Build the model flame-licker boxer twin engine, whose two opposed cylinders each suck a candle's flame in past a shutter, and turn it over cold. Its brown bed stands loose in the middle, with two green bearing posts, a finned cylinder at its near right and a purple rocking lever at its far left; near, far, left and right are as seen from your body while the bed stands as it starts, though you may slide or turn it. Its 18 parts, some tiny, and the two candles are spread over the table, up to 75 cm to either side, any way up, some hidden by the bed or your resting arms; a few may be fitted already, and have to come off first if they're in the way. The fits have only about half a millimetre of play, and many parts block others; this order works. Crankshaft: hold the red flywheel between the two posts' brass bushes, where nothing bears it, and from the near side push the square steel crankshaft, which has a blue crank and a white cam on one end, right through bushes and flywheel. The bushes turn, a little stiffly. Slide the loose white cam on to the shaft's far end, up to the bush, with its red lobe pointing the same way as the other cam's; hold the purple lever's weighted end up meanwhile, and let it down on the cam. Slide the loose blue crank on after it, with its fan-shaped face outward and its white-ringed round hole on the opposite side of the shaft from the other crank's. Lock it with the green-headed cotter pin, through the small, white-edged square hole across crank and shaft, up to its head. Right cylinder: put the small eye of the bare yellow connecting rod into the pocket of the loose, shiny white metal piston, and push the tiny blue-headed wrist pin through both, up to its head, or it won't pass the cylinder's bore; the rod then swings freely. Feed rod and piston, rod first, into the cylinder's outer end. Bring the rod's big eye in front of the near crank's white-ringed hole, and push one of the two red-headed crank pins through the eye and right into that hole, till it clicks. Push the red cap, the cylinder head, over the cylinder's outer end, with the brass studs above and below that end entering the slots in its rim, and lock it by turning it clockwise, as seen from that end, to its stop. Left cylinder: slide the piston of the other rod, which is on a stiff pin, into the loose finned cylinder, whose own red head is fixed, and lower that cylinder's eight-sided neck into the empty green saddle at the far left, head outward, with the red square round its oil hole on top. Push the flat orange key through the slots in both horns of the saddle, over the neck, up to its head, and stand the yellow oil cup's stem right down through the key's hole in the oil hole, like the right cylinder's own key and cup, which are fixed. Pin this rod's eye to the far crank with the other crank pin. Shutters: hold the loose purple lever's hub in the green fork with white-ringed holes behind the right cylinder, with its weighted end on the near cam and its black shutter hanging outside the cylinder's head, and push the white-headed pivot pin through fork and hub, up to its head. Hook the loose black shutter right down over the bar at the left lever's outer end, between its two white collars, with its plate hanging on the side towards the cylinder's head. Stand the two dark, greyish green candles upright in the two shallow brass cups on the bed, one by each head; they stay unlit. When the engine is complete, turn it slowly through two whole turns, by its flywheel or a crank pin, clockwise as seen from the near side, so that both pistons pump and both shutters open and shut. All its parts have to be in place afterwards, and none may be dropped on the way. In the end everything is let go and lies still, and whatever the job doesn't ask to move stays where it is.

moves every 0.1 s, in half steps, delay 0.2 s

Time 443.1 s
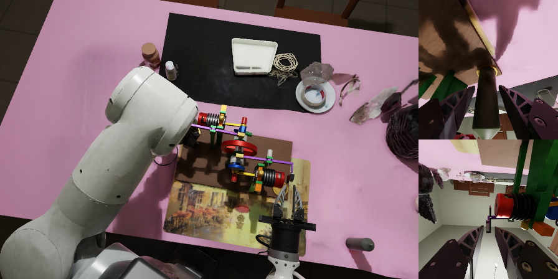C571 R555694280518494598402507518020e589646181 L486727337536583543423500564046e479598293

L488476486
L488474486
L488474486
L493480490e486478496
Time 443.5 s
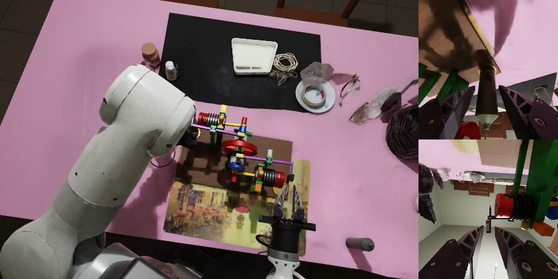C571 R555694280518494598402507518020e589646181 L485723335536583543423500564046e478595292

L492480489e485478497
L491476487
L488476486
L488474486
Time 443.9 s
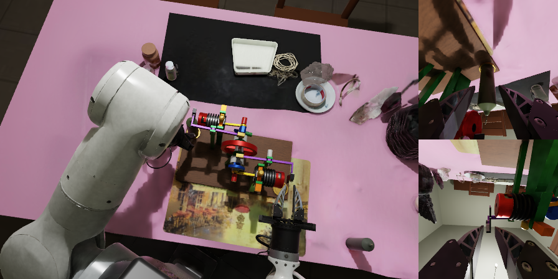C571 R555694280518494598402507518020e589646181 L483718333536583543423500564046e476590290

L489476488
L494486492
L498494496
hold
